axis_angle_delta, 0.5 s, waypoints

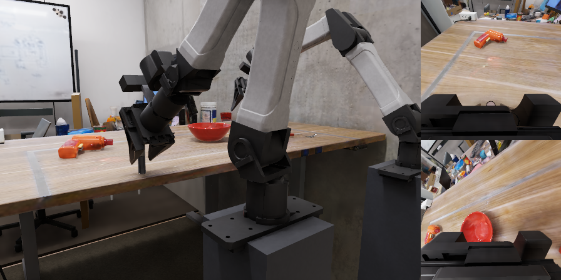R 558 -162 107, 66 26 -70, -15 -88 -46, 39. L 334 309 37, 79 14 -60, 17 -99 0, 46. Camera -309 571 202, 80 -57 -18, -58 -82 0

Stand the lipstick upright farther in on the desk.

right position: 0.2 1.0 -1.9; rotation: 0.37 0.92 0.11 2.8; gripper: 4.1
left position: 0.0 0.0 0.0; gripper: 4.6
